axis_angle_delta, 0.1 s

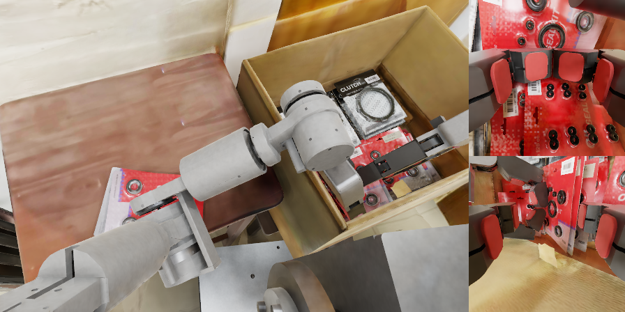R 270 -165 -61, -16 58 -80, 22 -77 -60, 106. L 254 -112 -147, -10 -48 -87, -94 -24 24, 0. Camera 72 266 622, 36 -14 -92, -11 -99 11

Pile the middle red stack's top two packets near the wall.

right position: 0.0 0.1 0.4; rotation: 0.95 0.32 -0.03 1.5; gripper: 10.6
left position: 0.0 0.0 0.0
